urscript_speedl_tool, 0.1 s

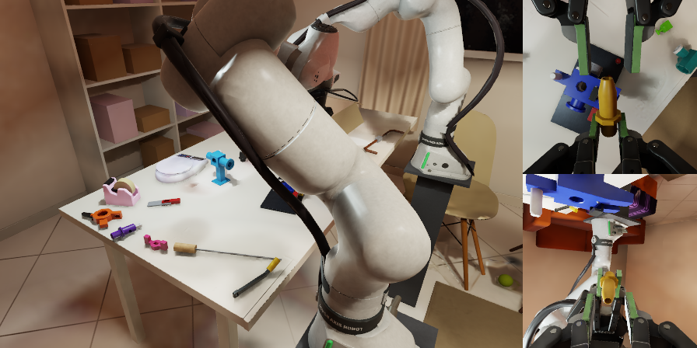R 144 377 1083, 7 35 -93, 99 11 12, 32. L 150 396 1012, -2 94 35, 99 -2 11, 18. Camera 642, 0 48 88, 100 1 0

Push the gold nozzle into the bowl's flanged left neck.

speedl(in_tool([-0.002, 0.002, -0.030, 0.00, 0.00, 0.00]), a=5) # right
rq_move(161) # right
speedl(in_tool([0.000, 0.000, 0.000, 0.00, 0.00, 0.00]), a=5) # left
rq_move(255) # left
